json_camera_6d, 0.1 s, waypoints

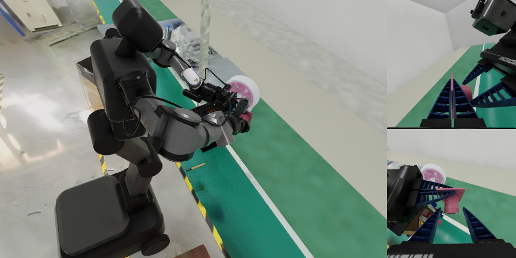R 219 -33 1121, 45 -14 88, 82 45 -35, 55. L 237 -79 1120, 82 45 -35, -56 72 -40, 4. Camera 1081, 1 -69 -73
{"right": {"position": [0.219, -0.033, 1.121], "rotation": [0.353, -0.880, -0.316, 0.820, 0.454, -0.348], "gripper": 0.055}, "left": {"position": [0.237, -0.079, 1.120], "rotation": [-0.070, -0.528, -0.847, -0.562, 0.722, -0.403], "gripper": 0.004}}

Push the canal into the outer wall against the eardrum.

{"right": {"position": [0.219, -0.034, 1.127], "rotation": [0.348, -0.882, -0.318, 0.823, 0.450, -0.348], "gripper": 0.014}, "left": {"position": [0.237, -0.079, 1.120], "rotation": [-0.074, -0.525, -0.848, -0.562, 0.724, -0.400], "gripper": 0.000}}
